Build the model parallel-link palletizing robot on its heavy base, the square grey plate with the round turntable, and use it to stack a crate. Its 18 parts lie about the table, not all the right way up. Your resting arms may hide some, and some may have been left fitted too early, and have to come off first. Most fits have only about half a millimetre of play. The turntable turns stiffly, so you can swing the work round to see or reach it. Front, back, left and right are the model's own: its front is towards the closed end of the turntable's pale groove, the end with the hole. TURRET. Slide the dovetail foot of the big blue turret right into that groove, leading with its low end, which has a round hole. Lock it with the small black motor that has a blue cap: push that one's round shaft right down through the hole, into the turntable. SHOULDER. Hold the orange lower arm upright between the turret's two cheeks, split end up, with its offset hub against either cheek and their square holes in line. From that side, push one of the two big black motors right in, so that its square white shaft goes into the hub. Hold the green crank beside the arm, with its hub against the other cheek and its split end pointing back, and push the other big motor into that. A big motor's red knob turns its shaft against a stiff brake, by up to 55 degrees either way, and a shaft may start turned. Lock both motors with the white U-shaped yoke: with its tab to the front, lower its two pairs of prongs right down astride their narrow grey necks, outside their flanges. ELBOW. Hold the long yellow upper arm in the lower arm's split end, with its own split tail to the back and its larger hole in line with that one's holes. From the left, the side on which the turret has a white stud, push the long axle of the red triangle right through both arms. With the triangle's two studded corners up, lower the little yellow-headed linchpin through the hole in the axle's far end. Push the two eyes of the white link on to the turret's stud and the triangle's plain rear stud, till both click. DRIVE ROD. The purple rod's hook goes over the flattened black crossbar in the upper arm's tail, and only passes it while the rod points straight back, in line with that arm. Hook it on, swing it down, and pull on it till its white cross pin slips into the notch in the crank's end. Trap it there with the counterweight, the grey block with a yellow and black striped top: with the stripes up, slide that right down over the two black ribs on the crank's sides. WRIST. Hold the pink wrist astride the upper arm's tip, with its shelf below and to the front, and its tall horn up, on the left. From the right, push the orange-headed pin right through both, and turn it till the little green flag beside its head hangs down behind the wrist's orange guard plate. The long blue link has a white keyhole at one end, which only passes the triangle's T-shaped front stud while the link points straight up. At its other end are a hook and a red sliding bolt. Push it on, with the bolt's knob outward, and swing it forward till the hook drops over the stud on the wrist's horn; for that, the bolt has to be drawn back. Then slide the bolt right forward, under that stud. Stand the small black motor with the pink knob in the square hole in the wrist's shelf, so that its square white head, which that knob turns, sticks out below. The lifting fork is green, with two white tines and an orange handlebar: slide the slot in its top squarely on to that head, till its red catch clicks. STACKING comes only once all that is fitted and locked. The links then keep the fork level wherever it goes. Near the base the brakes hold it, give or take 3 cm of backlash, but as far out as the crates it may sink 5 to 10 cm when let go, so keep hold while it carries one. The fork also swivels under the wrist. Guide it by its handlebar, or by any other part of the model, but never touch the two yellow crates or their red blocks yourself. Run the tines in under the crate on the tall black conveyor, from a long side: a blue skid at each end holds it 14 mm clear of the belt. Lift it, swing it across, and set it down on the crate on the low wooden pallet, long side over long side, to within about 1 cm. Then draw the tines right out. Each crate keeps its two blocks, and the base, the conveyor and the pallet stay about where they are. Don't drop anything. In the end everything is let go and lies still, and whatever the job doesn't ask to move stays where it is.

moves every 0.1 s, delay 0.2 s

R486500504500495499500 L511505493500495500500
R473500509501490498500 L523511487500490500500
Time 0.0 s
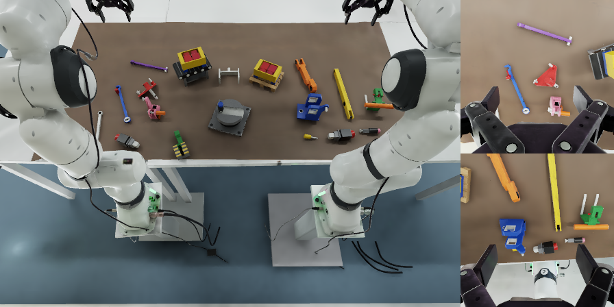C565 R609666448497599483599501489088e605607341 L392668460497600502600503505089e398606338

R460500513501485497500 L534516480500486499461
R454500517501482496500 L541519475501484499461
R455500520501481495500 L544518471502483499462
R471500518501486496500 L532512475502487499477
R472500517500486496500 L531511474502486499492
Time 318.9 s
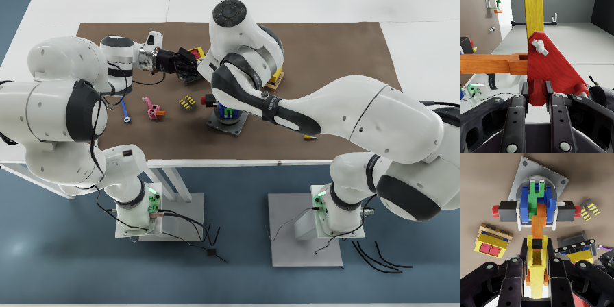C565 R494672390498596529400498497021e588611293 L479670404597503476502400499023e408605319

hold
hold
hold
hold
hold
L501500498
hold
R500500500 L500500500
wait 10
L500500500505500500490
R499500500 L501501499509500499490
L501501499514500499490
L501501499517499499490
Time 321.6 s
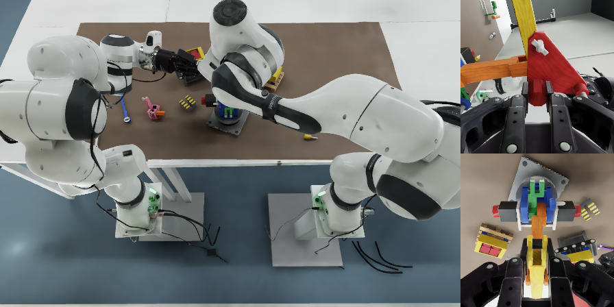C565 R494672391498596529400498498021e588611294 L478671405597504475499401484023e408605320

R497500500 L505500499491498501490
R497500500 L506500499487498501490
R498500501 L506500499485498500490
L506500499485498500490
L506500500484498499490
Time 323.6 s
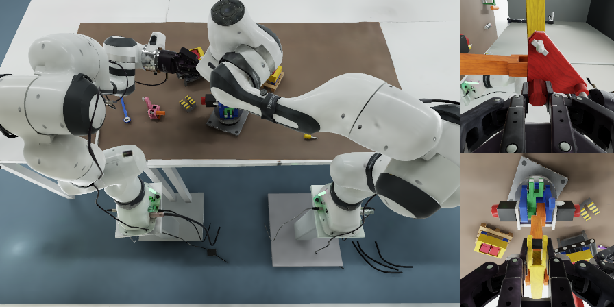C565 R494672391498596529400499498021e588610295 L480671405597499474500400503023e407605323

R503500499 L506500497504498501490
R503500499 L506500497504498501490
R503500499 L505500497504498501490
R502500499 L504500497503498501490
R502500498 L502500497
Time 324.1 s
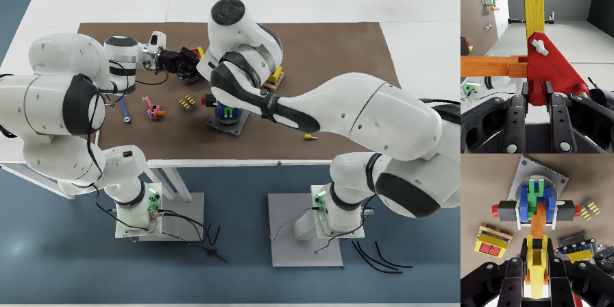C565 R494672391498596529400498498021e588610295 L481671405597500474500400501023e407605323

R501500498 L501500497
R501500498 L500500497
L499500498
hold
hold
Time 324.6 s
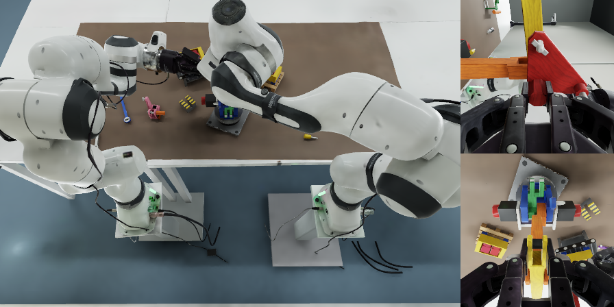C565 R494672391498596528400498498021e588610295 L482671405597502476501400498023e407605320

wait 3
R501499500497500500490
R501497500494501500490
R501495500490501500490
R501493500487501500490
R498492501484500500490
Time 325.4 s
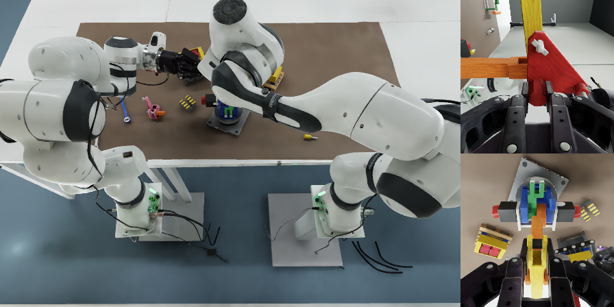C565 R494672391498596527400498498021e588610295 L481671404597502476501400498023e408605320

R495492501482500500490
R495492502481500499490
R495492502480500499490
R495492503480500499490
R495492503481500500490
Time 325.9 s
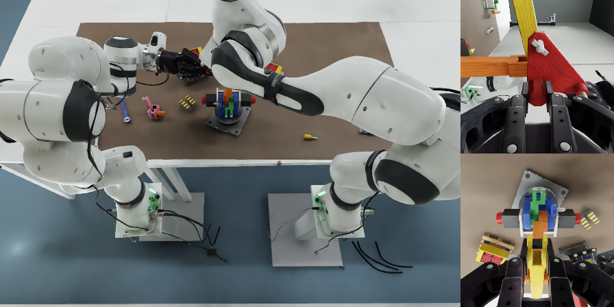C565 R496670390498599515400498498021e588609301 L482670404597501476501400498023e408605320

R495492503481501500490
R495492503481501500490
R495492503481501499490
R495492504481501499490
R495492504481502499490
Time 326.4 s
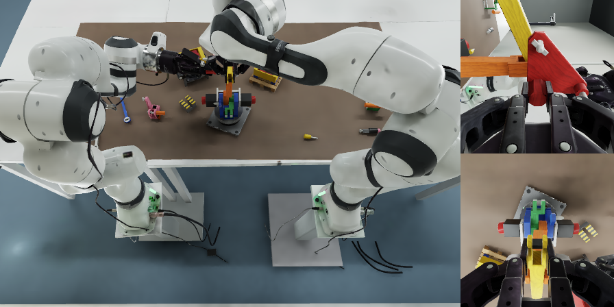C565 R496668391498600498400498497021e588607314 L481670404597501476501400498023e408605320

R495492505481502499490
R495492505481502499490
R495492505481502498490
R495493505481501498490
R495493506481501498490
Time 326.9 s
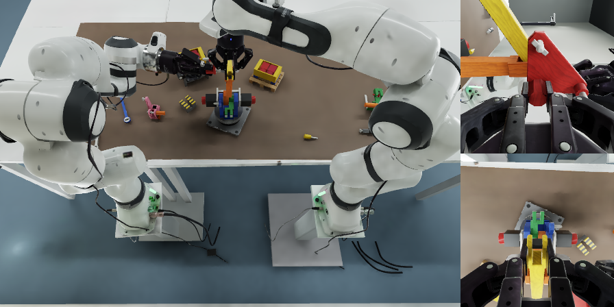C565 R496665392498598481400497498021e588607328 L481670404597501476501400498023e408605320

R495494506482501498490
R495494506483501498490
R495496505487501497490
R495497504491501497490
R496499503494501497490
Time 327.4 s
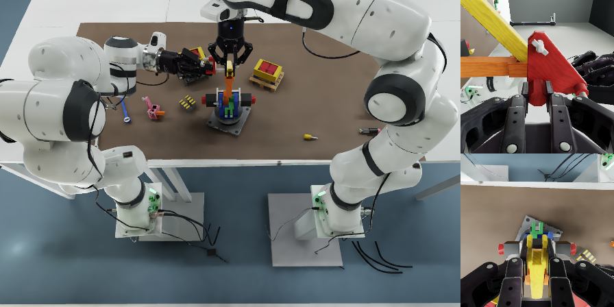C565 R496663393497593464400496499021e589609341 L481670404597501476501400498023e408605320

R497499502496501497490
R498499502497501497490
R499499502497501497490
R498500502497501498490
R499500503496501499490
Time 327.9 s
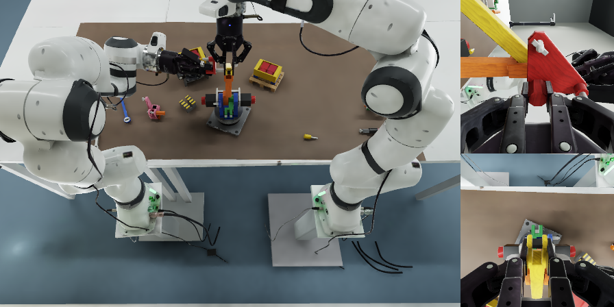C565 R495663393498592461400497499021e588611346 L481670404597501476501400499023e408605320

R499500503496500500490
R499500502
hold
hold
hold
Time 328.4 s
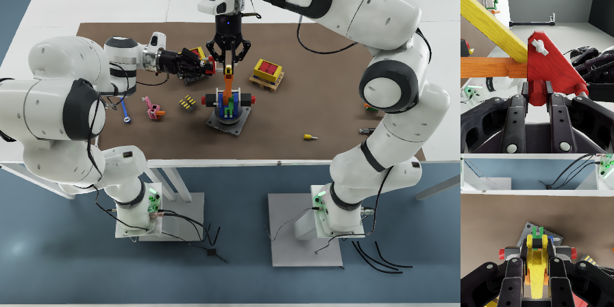C565 R495662394499591458400499499021e588613350 L481670404597501476501400499023e407605320

R500502499
hold
hold
hold
hold
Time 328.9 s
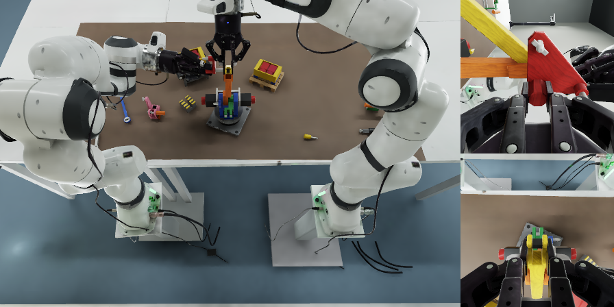C565 R494662394499590457400499499021e588613351 L481670405597501476501400499023e407605320

hold
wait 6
R502501500
R502501501
R502500501
R502500501
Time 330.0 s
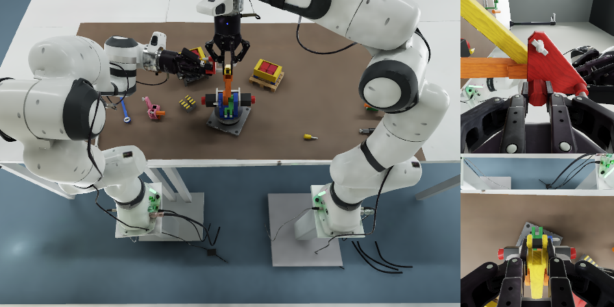C565 R494663393499591458400499499021e588613350 L481671404597501476501400499023e407605320

R502500501
R502500501500500500518
R502500501500501500518
R502500500500501500518
R501499500500501500510
R499497500
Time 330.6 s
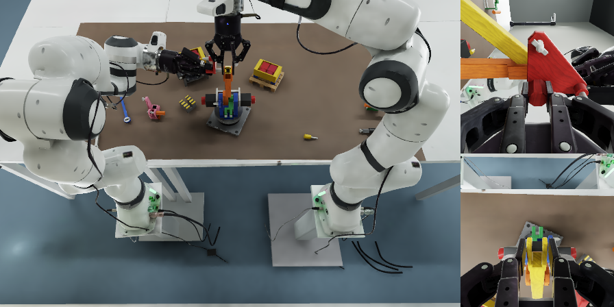C565 R494663394499591458400499499034e588612350 L481671405597502476501400498023e407605320

R498496500
R498496500
R498497500
R499498500
hold
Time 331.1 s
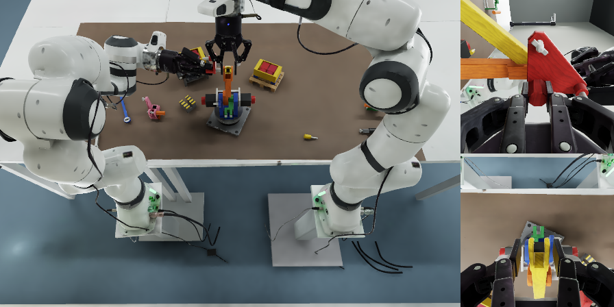C565 R495663394499591459400499500039e588612350 L481670405597502476501400498023e407605320

hold
R499491504
R498482507499499500500
R498473512
R499467515
R502472521498501497500
R506479527498503495500
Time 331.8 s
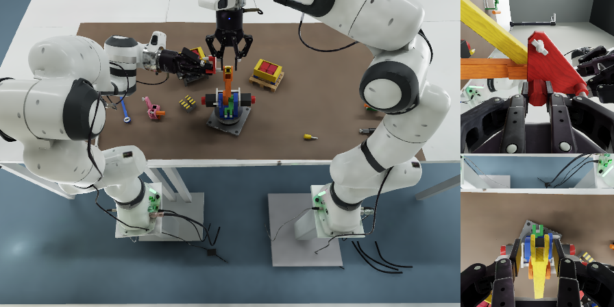C565 R495658395498592460400497499039e588612350 L481670405597502476501400498023e407605320

R514499531499508491500
R521516532500512488500
R520522526500512488500
R524528523502513486500
R528531521503514484500
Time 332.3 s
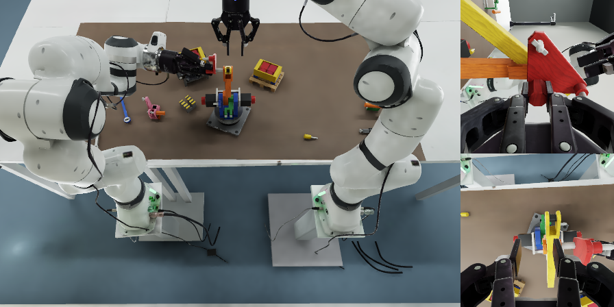C565 R501652402500592461400503507039e587615355 L481671405597502476501400498023e407605320

R526530517503513485500
R530531518505514484500
R533532519506515484500
R530529517507513485500
R533530517508514485500
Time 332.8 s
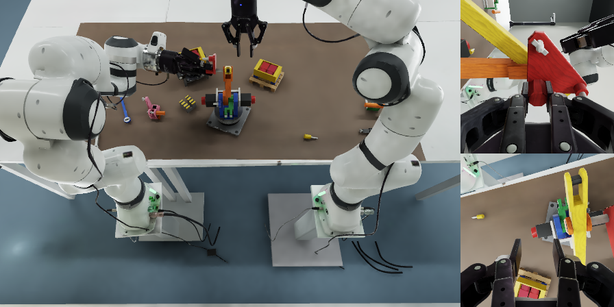C565 R509660409507592461404517522039e588615356 L481671405597501476501400499023e407605320

R535531518509515484500
R531528516508513485500
R533529516509514485500
R534531518509515484500
R530528516509513485500
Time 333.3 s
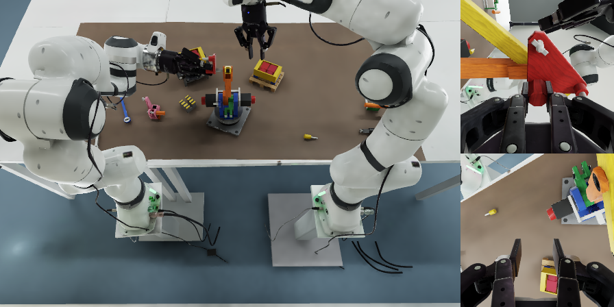C565 R520670415513592464413528540039e590614354 L481671405597501476501400499023e407605320

R533530515509513485500
R534532514510514485500
R530528512509513486500
R532531506510513486500
R533533501511514485500
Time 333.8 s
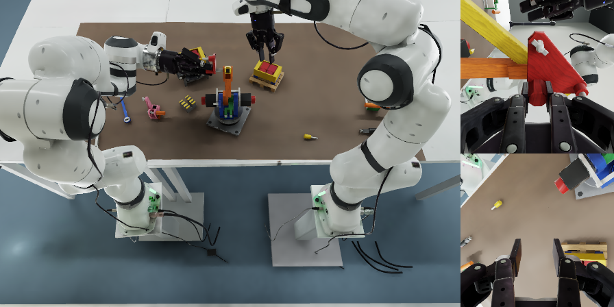C565 R530679421520592468426536557039e591613352 L481671405597501476501400499023e407605320

R530529498510512486500
R530531489511512485500
R530532482512513485500
R526528482511511486500
R526528476512511486500
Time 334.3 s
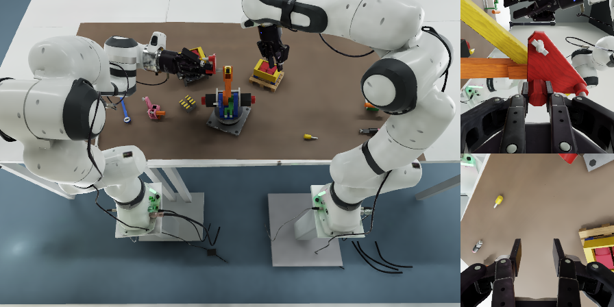C565 R539690421527592471442539572039e592610347 L481671405597501476501400499023e407605320

R525527473513512486500
R522523476512511487500
R522525473513511487500
R521526470514512486500
R517523473513510488500
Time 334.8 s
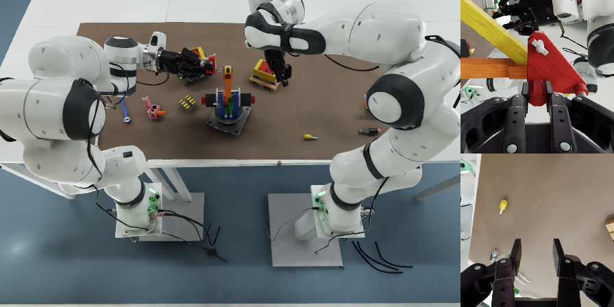C565 R547700412534591475461538584039e592607336 L481671405597501476501400499023e407605320

R517525470513510488500
R518525469514511487500
R515522473513509489500
R515523471514509488500
R516524469515510488500
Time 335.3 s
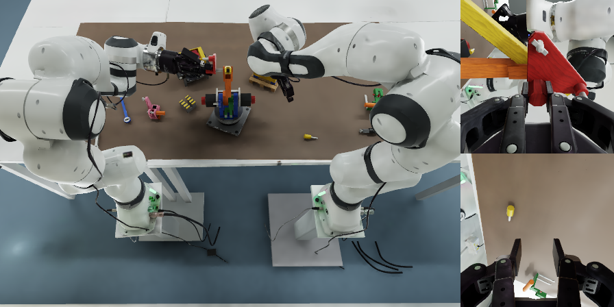C565 R553709402541589479480531593039e591606325 L481671405597501476501400499023e407605320

R514521473514508489500
R515522472515509489500
R516522471516509490500
R514520475515508491500
R513519476514507492500
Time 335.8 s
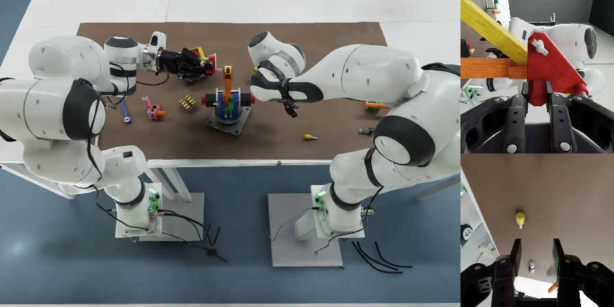C565 R559719392548586484499519598039e590606316 L481671405597501476501400499023e407605320

R510516479512506493500
R507514482511505494500
R504511485509503495500
R502509488507501496500
R501508491505499497500
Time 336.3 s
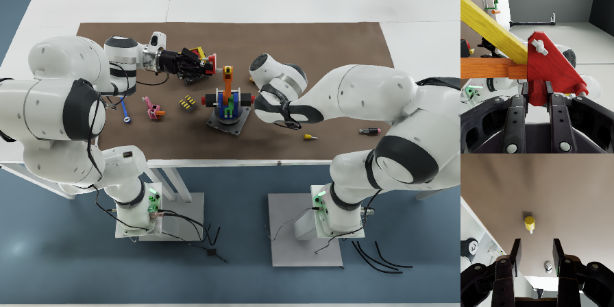C565 R565726384554584489511506599039e589607308 L481671404597501476501400498023e408605320

R500507493504498498500
R500506495503498498500
R499506495503498498500
R499506495503498498500
R498505496503498499500
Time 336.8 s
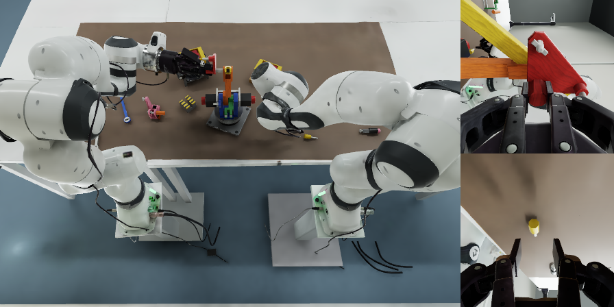C565 R567730382555583489514503599039e589607307 L481670404597501476501400498023e408605320

R497503497503497499500
R496501498503497499500
R495499498503497499500
R494498498503497498500
R494498498503497498500e502500498
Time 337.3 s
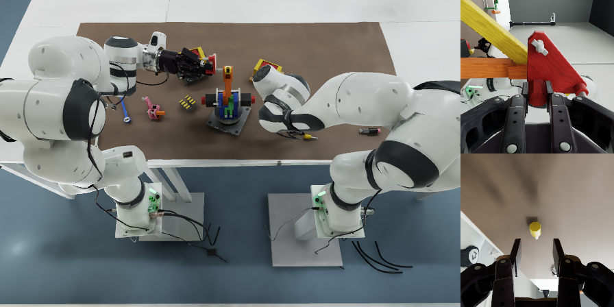C565 R569732381555583489515503599039e589607307 L481670404597501476501400498023e408605320

R494498498503497498500
R495498499502497498500
R498498500502498499500
R501498502
R502498503
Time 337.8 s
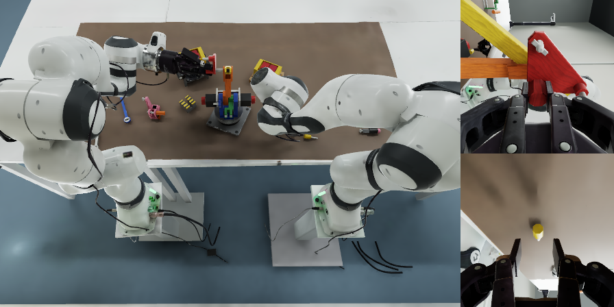C565 R567732380555583491513502599039e589607306 L481670404597501476501400498023e408605320

R503499503
R502500502
hold
hold
hold
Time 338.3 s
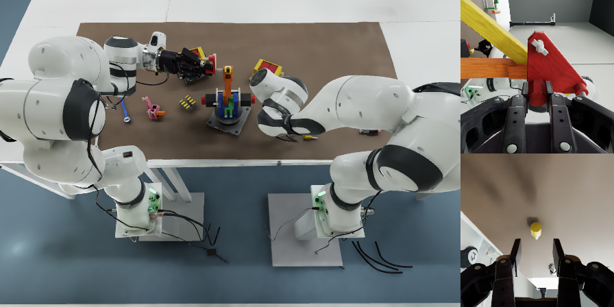C565 R567731380556583493512500599039e590607305 L481670404597501476501400498023e408605320

hold
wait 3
R505509498
R510515498
R511518498
R511519498
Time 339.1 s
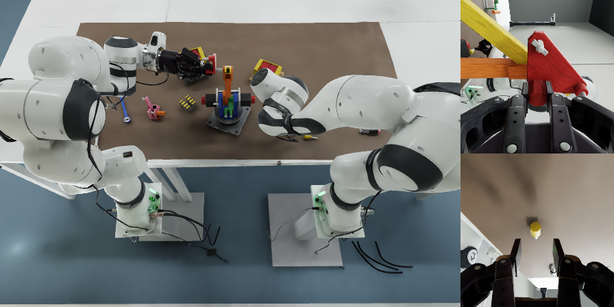C565 R568732380556583493512500599039e590607306 L481670405597501476501400498023e408605320

R509517498
R507516499
R506514500
R505513501
R504513501
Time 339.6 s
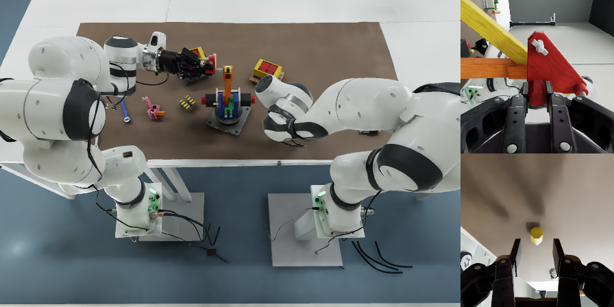C565 R572737379556582494511499599039e590607306 L481670405597501476501400498023e408605320

R502511501
R502512501
R502513501
R501511501
R500510500
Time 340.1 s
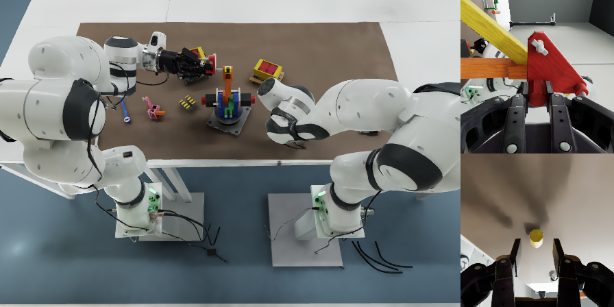C565 R574739379557582495511498599039e590607306 L481670405597501476501400498023e408605320

R498508500
R497508501
R497507501
R497507501
R497507501
R497505501
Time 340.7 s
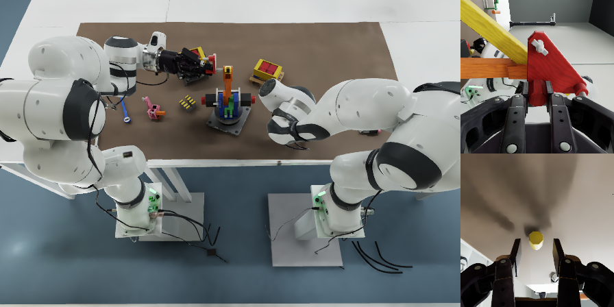C565 R575740379556582495511498599039e590607307 L481670405597501476501400498023e408605320

R496502501
R496499501
R496497501
R499497500
R501497500
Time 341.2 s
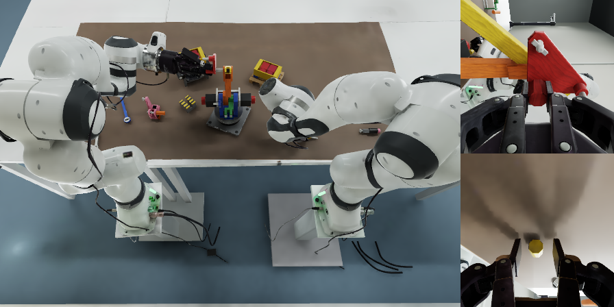C565 R574742379555583492513501599039e589607311 L481670405597501476501400498023e408605320

R502497499
R503497499
R503497500
R502498500
R502498500
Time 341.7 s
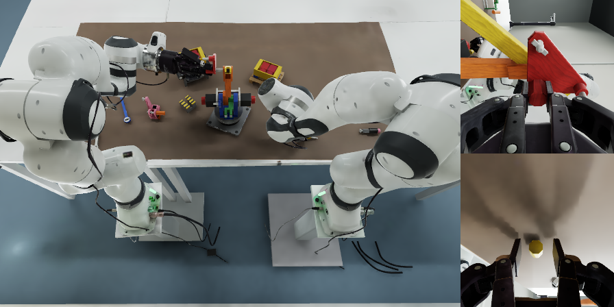C565 R574742379555583492512501599039e589607311 L481670405597501476501400498023e408605320

R501498501
R501498501
R501498501
R501498501
R501498501
R501498501
R501498501
R501499500
hold
R501500500500499500460
R501500499500499500460
R501501499500499500462
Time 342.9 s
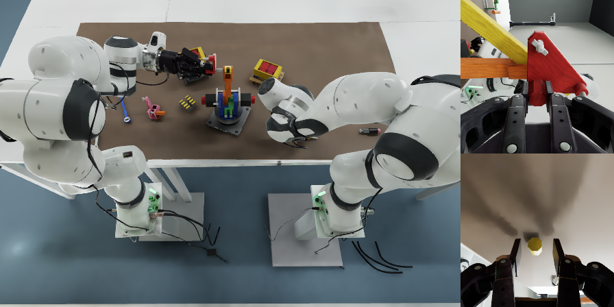C565 R574742380556583493513500599038e589607310 L481670405597501476501400498023e408605320

R501501499500499500479
R501501499500499500484
R501501499500499500484
R501501499500499500484
hold
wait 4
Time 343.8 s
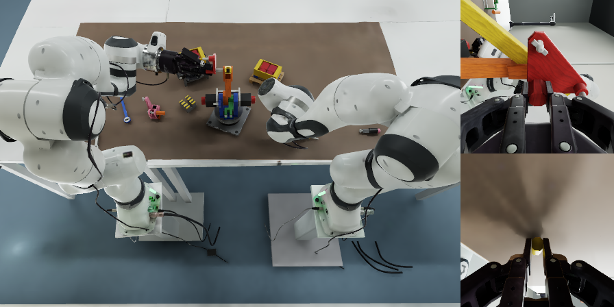C565 R574741379556582493512500599016e589607310 L481670405597501476501400498023e408605320

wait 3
L501501500506500500490
L501501500512500500490
L501501500517500500490
L501501499521500500490
L501501498523500500490
L501501498524501500490
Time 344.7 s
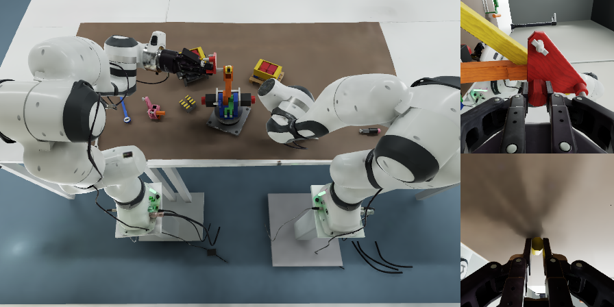C565 R574741379556582494511500599015e589607309 L482671405597503477501400490023e408605319

L501501497517501500490
L500501497509501500490
L500501496498501499490
L500501497491501499490
L501501497484501498490
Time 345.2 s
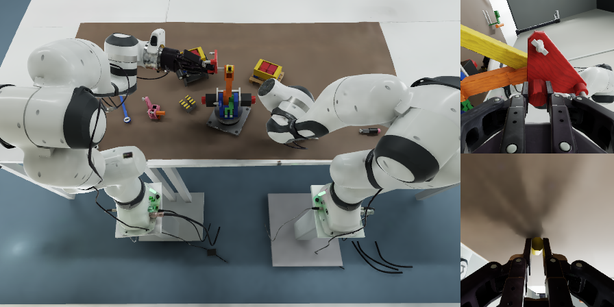C565 R574741379556582494511500599015e589607309 L483670405597508478502404473023e409605316

L501501497480501498490
L502501498483501497490
L502501499487501496490
L502502500499502496490
L502502500508502496490
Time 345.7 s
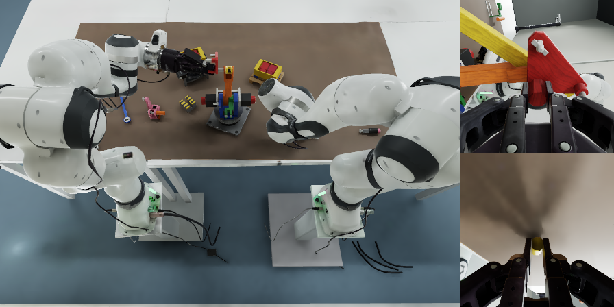C565 R574741379556582494511500599015e589607309 L483670405597507478504401489023e409605316

L502502500514502496490
L502502501518502497490
L502502501520502498490
L501501501522502499490
L501501501523502500490
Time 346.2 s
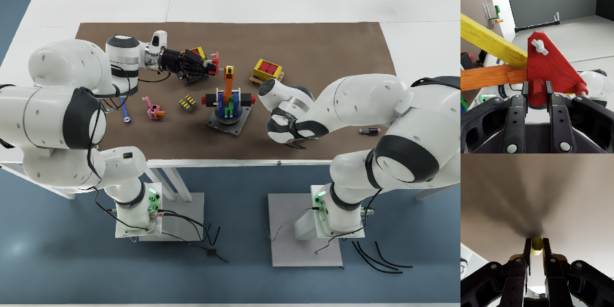C565 R574741380556583494511500599015e589607309 L484671404597507478502402480023e409605316

L500501500523502500490
L500501499523502501490
L499501498523502501490
L499501497511502501490
L499501497499501500490
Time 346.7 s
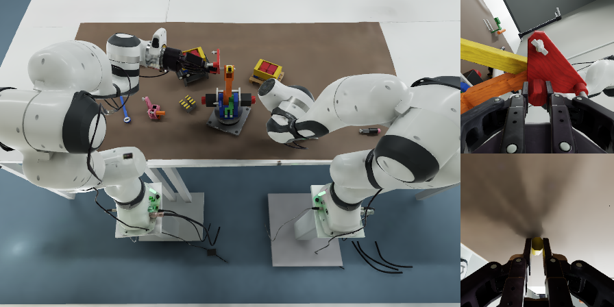C565 R574741380556583494511500599015e589607309 L485671405597511480501410457023e409606314

L499501497496501500490
L499501497496501500490
L498501497
L498501497
L498501497
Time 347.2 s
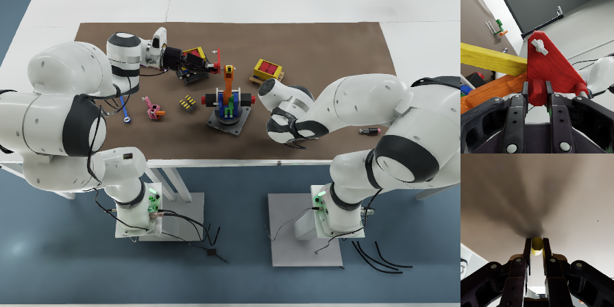C565 R574741380556583494511500599015e589607309 L485671405597513480502411455023e409606313

L498501497
L498501497
L498501497
L499501498
L499501498
hold
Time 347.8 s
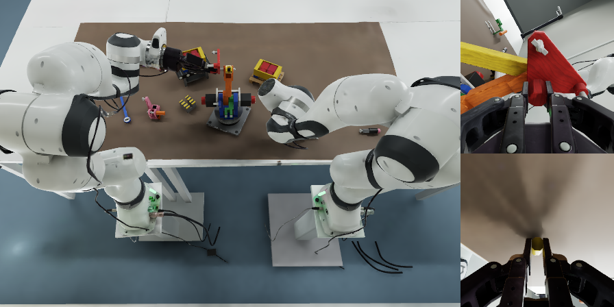C565 R574741380556583494511500599015e589607309 L485671405597512480502410456023e409606313

hold
hold
hold
hold
hold
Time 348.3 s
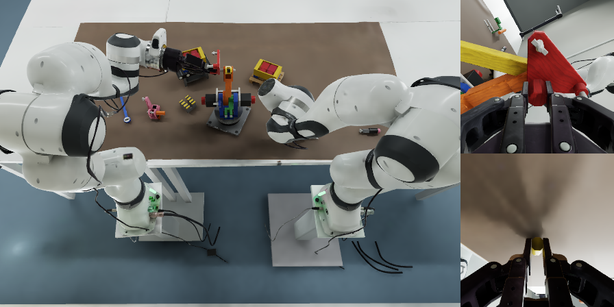C565 R574741380556583494511500599015e589607309 L485671404597512479502410456023e409606313

L501501502506501500490
L501500502511500500490
L502500502517500500490
L502500503519499501490
L503500503521499502490
L503500502522499503490
L503499501516498503490
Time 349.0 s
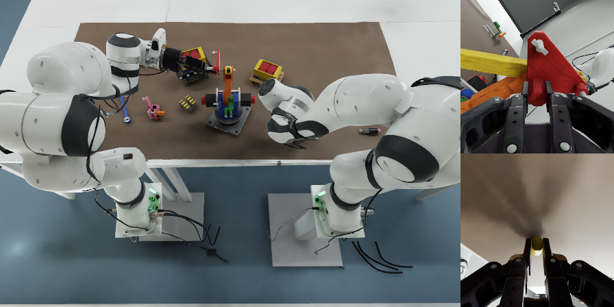C565 R574742380556583494511500599015e589607309 L485671404597513479500416446023e409606312

L503499500508498503490
L503499500497498502490
L503500500489498501490
L503499500482498501490
L504499500478498500490
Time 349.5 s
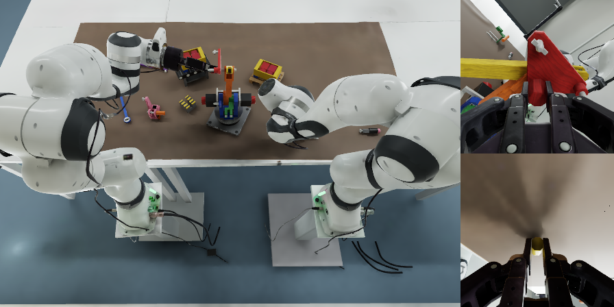C565 R574742380556583494511500599015e589607309 L486671405597516481500422438023e409606311

L504500501481498499490
L505500502486499498490
L505500503497499498490
L506500504506499499490
L507500504512499499490
